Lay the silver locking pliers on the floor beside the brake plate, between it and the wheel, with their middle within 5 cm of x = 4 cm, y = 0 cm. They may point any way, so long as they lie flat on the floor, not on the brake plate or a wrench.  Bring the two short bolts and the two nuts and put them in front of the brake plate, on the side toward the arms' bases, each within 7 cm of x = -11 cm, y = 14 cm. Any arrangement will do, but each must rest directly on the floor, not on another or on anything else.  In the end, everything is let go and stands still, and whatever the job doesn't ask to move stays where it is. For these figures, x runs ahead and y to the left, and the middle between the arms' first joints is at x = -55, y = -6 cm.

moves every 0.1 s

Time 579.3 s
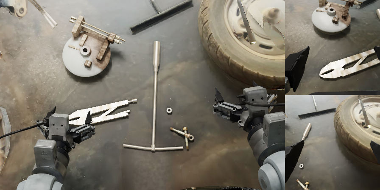C574 R557742329485557580598502517093e593686182 L453772323510560580599498489093e438691180

L504505501498508502476
L507511502496516504476
L505512504496519505481
L506512502496519505493
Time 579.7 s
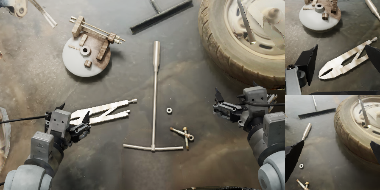C574 R557742329485557580598502517093e593686182 L455776323523564573595502468070e428691186

L506512501495518505500e465496528
L506511501495518505500e467495530
L506510502496519505500
L505510501496519506500
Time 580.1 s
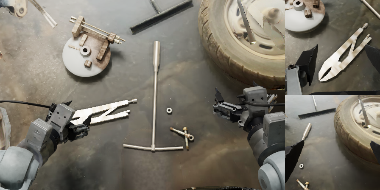C574 R557742329485557580598502517093e593686182 L458780324537570561583505444069e415689197

L503510502495519506500
L504510502495519505500
L503510502496519505500
L503511501496519505500
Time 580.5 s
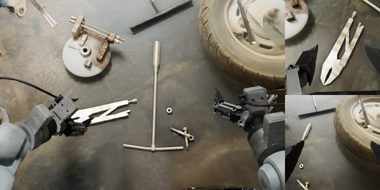C574 R557742329485557580598502517093e593686182 L460783324546577544563506423069e408687211

L503511502495518505500
L503511502495518506500
L503511502496518505500
L503510502496517504500
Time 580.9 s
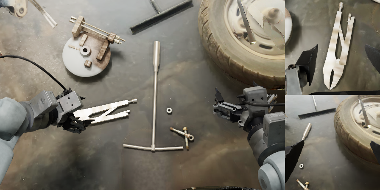C574 R557742329485557580598502517093e593686182 L462787325551582526541504409069e406686225

L500508502497511504500
L501507501498507503500
L503508499498507502500
L503508501498507502500
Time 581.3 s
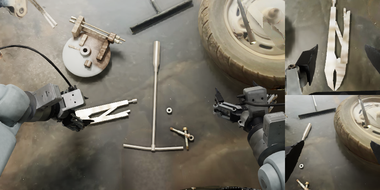C574 R557742329485557580598502517093e593686182 L463790325550585517529502404069e407685233

L502508502498507502500
L501507501499506501500
L501504500
L499502499
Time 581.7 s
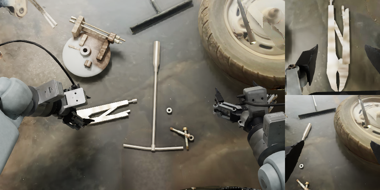C574 R557742329485557580598502517093e593686182 L464791326550586513523502403069e409685238

hold
hold
L501512500
L501522500500501500500
L500519499
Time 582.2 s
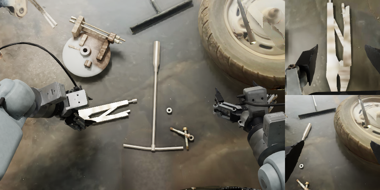C574 R557742329485557580598502517093e593686182 L464796325550585513522501402069e412686240

L497516500
L498516502500501501500
L500517500
L499514501
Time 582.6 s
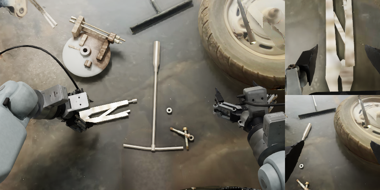C574 R557742329485557580598502517093e593686182 L464802325550586512521501402069e415687243

L498509501
L499507501
L500507501
L500508501
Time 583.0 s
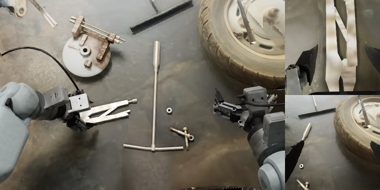C574 R557742329485557580598502517093e593686182 L464805326550586512521501402069e417688245

L500508500
L499508500
L500505500
L500502501
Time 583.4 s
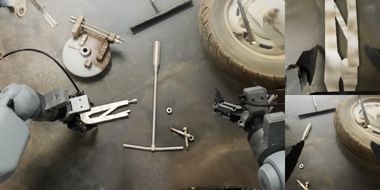C574 R557742329485557580598502517093e593686182 L464808325550586512521501402069e419688246

hold
hold
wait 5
L500500500500500500460
L500500500500500500460
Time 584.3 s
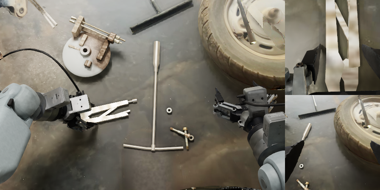C574 R557742329485557580598502517093e593686182 L464808326550586512521501402061e419688246

L500500500500500500460
L499500501500500500460
L499500501500500500460
L499500501500500500460
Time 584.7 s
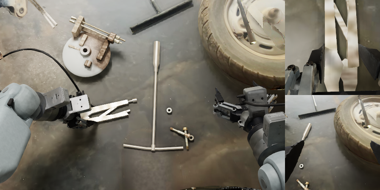C574 R557742329485557580598502517093e593686182 L464808326550586511521501402049e418688246

L500491501
L500482501
L508471508500496499490
L517465516501492498490
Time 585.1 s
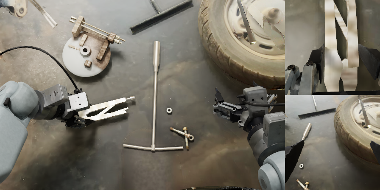C574 R557742329485557580598502517093e593686182 L464802326548587512525500403049e416688243

L525471521502487498490
L525482523502483499490
L525489520501482498490
L524491520501482498490
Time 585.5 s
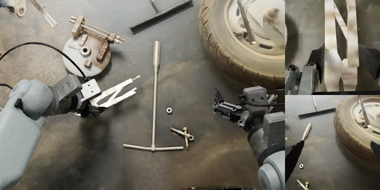C574 R557742329485557580598502517093e593686182 L472797334543587525548501412049e419691238

L521493520501482499490
L522494519501482499490
L522495519501481498490
L521496519501481498490
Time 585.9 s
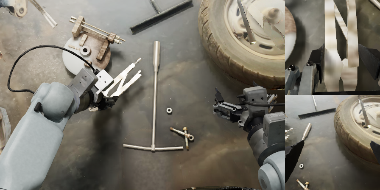C574 R557742329485557580598502517093e593686182 L478796342535587536570502428049e429696235

L520498519501482498490
L520499520501482499490
L520503520500481499490
L519506518500482498490
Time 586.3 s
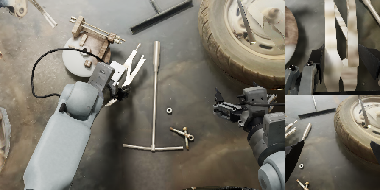C574 R557742329485557580598502517093e593686182 L486798349525586544586502449049e443699235

L512504512500489499490e516500508
L506507509500493499490e504498511
L502510509501495500490
L506511506500495500490
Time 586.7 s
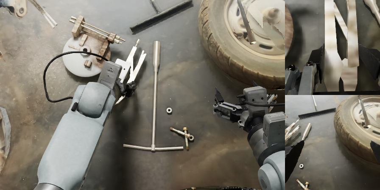C574 R557742329485557580598502517093e593686182 L488802352520586547591501458049e448699238

L506509505500495499490
L503503507501497499490e497497510
L500502506e490496511
L500503505
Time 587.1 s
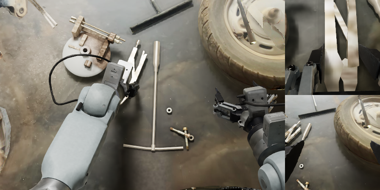C574 R557742329485557580598502517093e593686182 L489805353519586547592501462049e448698241

L501504504
L502505503
L502504503e494497510
L503501503e493497508
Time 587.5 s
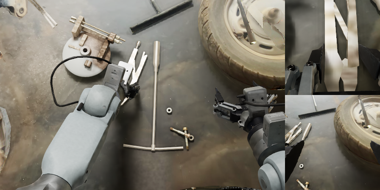C574 R557742329485557580598502517093e593686182 L490808353519586547592501462049e448698243

L500499503
L500499502
L500499502
L500499502
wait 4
L500498501500500500514
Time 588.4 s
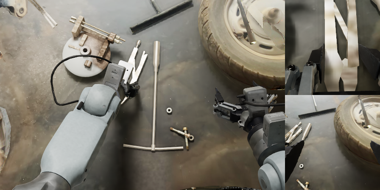C574 R557742329485557580598502517093e593686182 L490808354519586548592501461049e447697244

L500498500500500500514
L501485499500500500512
L501473497500500500505
L508471491501508499500e469497494
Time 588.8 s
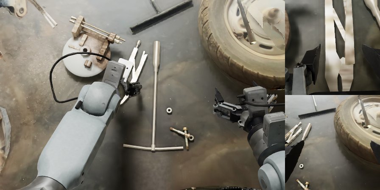C574 R557742329485557580598502517093e593686182 L490803353519586547592501461061e445698241

L514475484501516499500e460492501
L514486479500520500500
L518490479500520499500
L515494481501520500500
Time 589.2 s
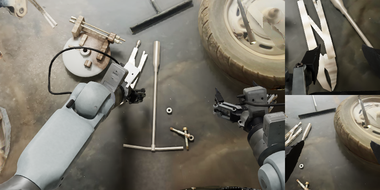C574 R557742329485557580598502517093e593686182 L496796347531585542580500440061e432695242

L513497481501520500500
L513498482500520499500
L511499482500519500500e485487518
L509501483500519500500e488487519
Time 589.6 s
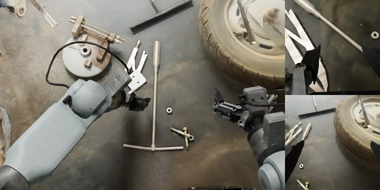C574 R557742329485557580598502517093e593686182 L502794339544584531557500418061e424690248

L510502481500520500500
L508503483500519500500
L508503483500519500500
L507503483500519501500
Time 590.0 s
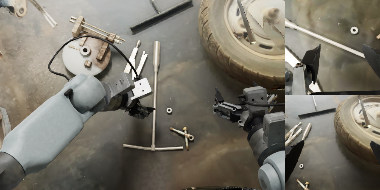C574 R557742329485557580598502517093e593686182 L507794333552584518532500405061e423686255

L508503483500519501500
L511502482500519500500
L510503482500519500500
L509504482499519500500
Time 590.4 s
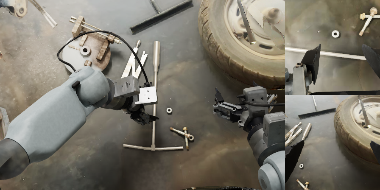C574 R557742329485557580598502517093e593686182 L512794327555583505508501400061e425684261

L510504482499519500500
L510505482500518501500
L509506483500515501500
L508505486500512500500
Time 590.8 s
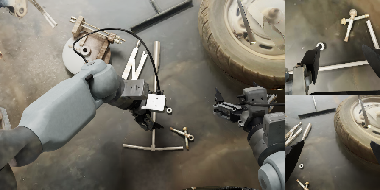C574 R557742329485557580598502517093e593686182 L518795319555583490480501402061e431682267

L505505490500508500500
L504505492500505501500
L504505492500504501500
L505504492499503500500
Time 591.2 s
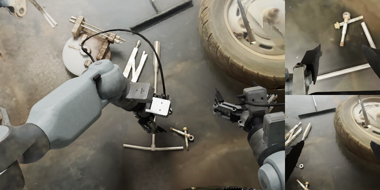C574 R557742329485557580598502517093e593686182 L520796317554583486473502404061e434682269

L503504493499503500500
L503504494500503500500
L503504494500503501500
L502503495
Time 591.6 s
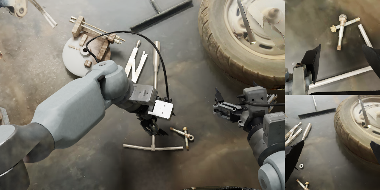C574 R557742329485557580598502517093e593686182 L522797314553583484469501405061e437682269

L501501498
L499501499
L499501499
L499502498
L499502498
L499502498
L499501498
L499501498
L499501498
L499501498
L499501498
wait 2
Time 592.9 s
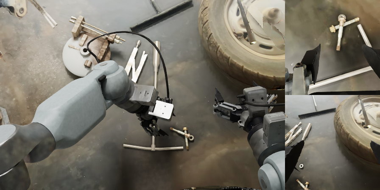C574 R557742329485557580598502517093e593686182 L522798314553583483469501405061e437682269

hold
hold
hold
L503504499500500500463
L505509498500500500463
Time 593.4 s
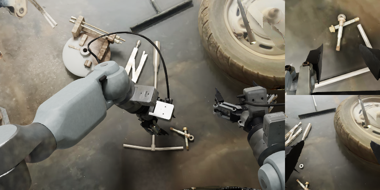C574 R557742329485557580598502517093e593686182 L522798314553583483469501405054e437683269

L508513496500500499471
L507514497500500500489
L505513497
L504510499
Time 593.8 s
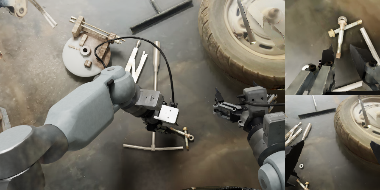C574 R557742329485557580598502517093e593686182 L526803312553583483468501405025e444684269

L502509499
L502508500
L504507499
L504507499
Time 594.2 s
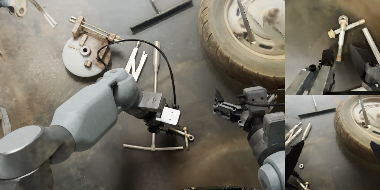C574 R557742329485557580598502517093e593686182 L527806312553583483468501405025e447685269

L503507499
L501505500
L500502501
hold
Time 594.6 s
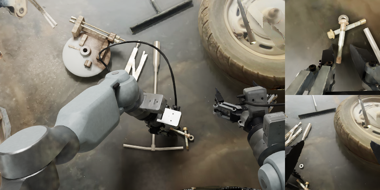C574 R557742329485557580598502517093e593686182 L527807311553583483468501405025e450685269

hold
hold
L501500501500500500476
L500500501500500500476
L500499501500500500483
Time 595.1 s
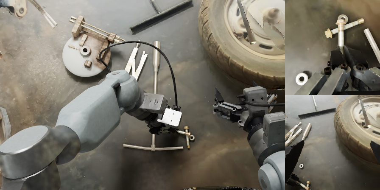C574 R557742329485557580598502517093e593686182 L528807311553583483468501405007e450685269

L499499501500500500494
L499499501500500500494
L500499501500500500494
L497486502
L494473503
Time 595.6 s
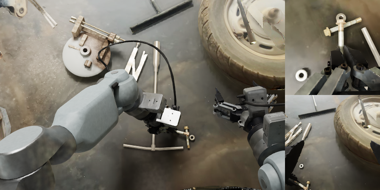C574 R557742329485557580598502517093e593686182 L525805311552584483469500405007e446685269

L485472508501495499494
L480477512501491499494
L473484510500490500494
L473489510500487501494
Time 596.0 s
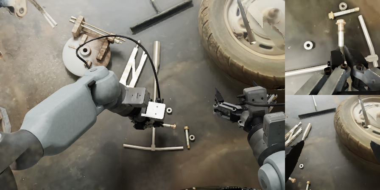C574 R557742329485557580598502517093e593686182 L516799315552584488478500402007e431683266

L472492512500484501494
L479495507500488500494
L479496508500487501494
L475496511500483501494
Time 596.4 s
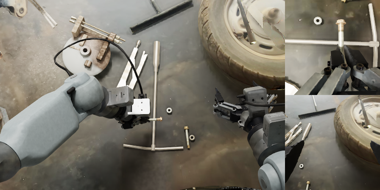C574 R557742329485557580598502517093e593686182 L504797319552586501502500400007e420683259

L467497512500481502494
L468498511500481502494
L472497511500481502494
L470498511500480502494
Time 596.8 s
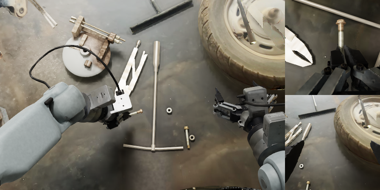C574 R557742329485557580598502517093e593686182 L490797323546588514530500405007e412683250

L469498512500480502494
L469499512500481502494
L468499513500481502494
L466500513500481502494
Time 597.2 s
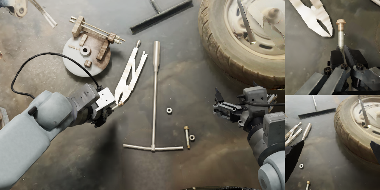C574 R557742329485557580598502517093e593686182 L476798327537589526555501416007e408683242

L479500508500488501494
L479501508500489501494
L473502511500486501494
L472502510500487501494
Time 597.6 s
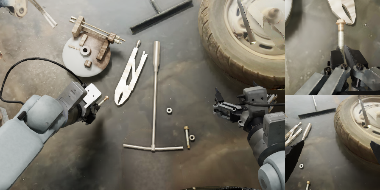C574 R557742329485557580598502517093e593686182 L466798331530590532569502428007e407684238

L473505509500492501494
L475508508500494501494
L475508508500495501494
L479506508500496501494
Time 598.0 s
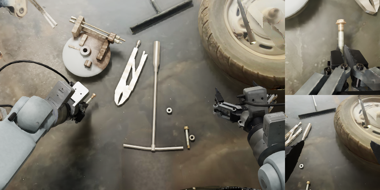C574 R557742329485557580598502517093e593686182 L457801333527590534574503433007e407684237

L485504506500497500494
L491505506
L496507504
L497508502
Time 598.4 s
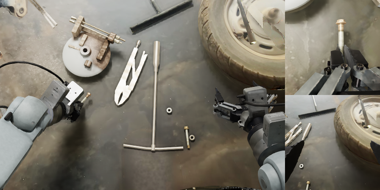C574 R557742329485557580598502517093e593686182 L454804334526590534576503435007e408685237

L498507501
L497507501
L498507502
L498506502
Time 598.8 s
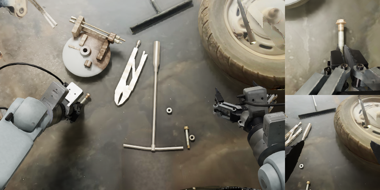C574 R557742329485557580598502517093e593686182 L453807334526590534576503435007e409685238

L499503501
hold
hold
hold
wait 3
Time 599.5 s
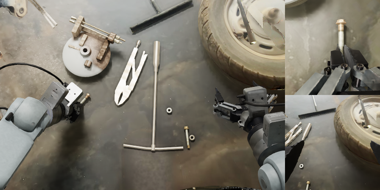C574 R557742329485557580598502517093e593686182 L453807334526590534576503435007e410686239

L500500500500500500521
L500500500500500500521
L502487499500500500518
L504474498500500500507
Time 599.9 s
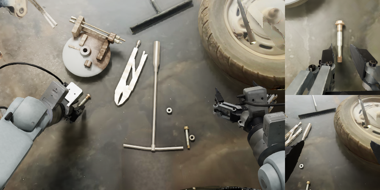C574 R557742329485557580598502517093e593686182 L453806334526591534576503435025e409685238

L518473496500502500500
L531479492501504500500
L538483487500505499500
L524491489500504499500
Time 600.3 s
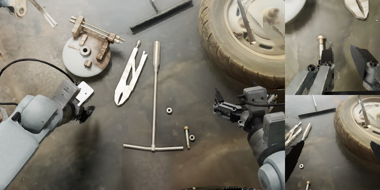C574 R557742329485557580598502517093e593686182 L463797331527590533573503431026e407684236

L523495491500506500500
L528498488499508501500
L538496485499510500500e502498512
L526495492500507500500e499496510
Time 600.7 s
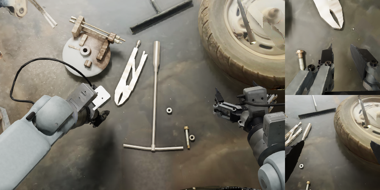C574 R557742329485557580598502517093e593686182 L474796327530591529565503424026e408684238

L522497491500508501500
L527499489500510501500
L538498486499513500500
L525498491499508500500
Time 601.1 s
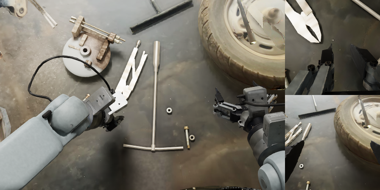C574 R557742329485557580598502517093e593686182 L484795323533591524554503416026e409684242

L522499493500508500500
L526501488500511501500
L535500485499513500500
L534500487499513500500
